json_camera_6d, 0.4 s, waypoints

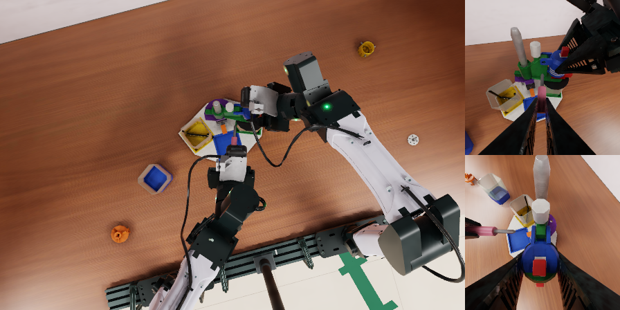R 47 -106 754, -69 -2 73, 6 -100 3, 44. L 2 -12 739, 7 -83 55, 100 6 -4, 12. Camera 888, 0 -4 -100
{"right": {"position": [0.047, -0.106, 0.754], "rotation": [-0.724, -0.069, -0.686, 0.063, -0.997, 0.034], "gripper": 0.044}, "left": {"position": [0.002, -0.012, 0.739], "rotation": [0.000, -0.555, -0.832, 0.998, 0.056, -0.038], "gripper": 0.012}}

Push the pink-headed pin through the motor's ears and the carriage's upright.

{"right": {"position": [0.047, -0.105, 0.756], "rotation": [-0.724, -0.076, -0.686, 0.064, -0.997, 0.043], "gripper": 0.033}, "left": {"position": [0.005, -0.023, 0.736], "rotation": [-0.022, -0.549, -0.835, 0.996, 0.056, -0.063], "gripper": 0.000}}
